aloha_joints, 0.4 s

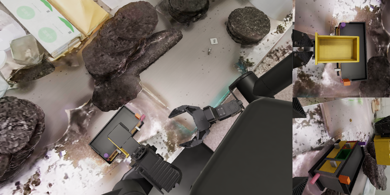R joints -19 -66 94 -102 -25 -28 -11, 208 -96 103, 41 79 -45, 89 -46 1, 108. L joints -77 35 -121 -147 125 -31 90, 225 55 223, 26 1 -97, 4 -100 0, 10. Camera 178 68 946, 22 -23 -95, -72 -69 0
[-1.335, 0.618, -2.111, -2.565, 2.178, -0.545, 1.567, 0.09, -0.326, -1.145, 1.640, -1.782, -0.436, -0.482, -0.187, 1.00]

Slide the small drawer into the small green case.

[-1.397, 0.313, -2.388, -2.546, 2.116, -0.938, 1.546, 0.00, -0.326, -1.145, 1.640, -1.782, -0.436, -0.482, -0.187, 1.00]
